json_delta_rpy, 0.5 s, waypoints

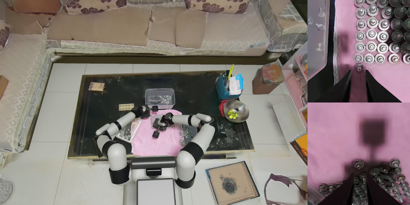R 361 -73 42, 1 0 -100, 44 90 0, 18. L 485 14 37, 13 -34 -93, -99 -7 -11, 21. Camera -140 14 1345, 49 -3 -87, -5 -100 1

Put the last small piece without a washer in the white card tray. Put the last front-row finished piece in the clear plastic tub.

{"right": {"position": {"x": -4.4, "y": -0.6, "z": -3.8}, "rotation": {"roll": 0.0, "pitch": 0.4, "yaw": 0.6}, "grip": 0.22}, "left": {"position": {"x": 0.2, "y": -1.5, "z": -2.0}, "grip": 0.25}}
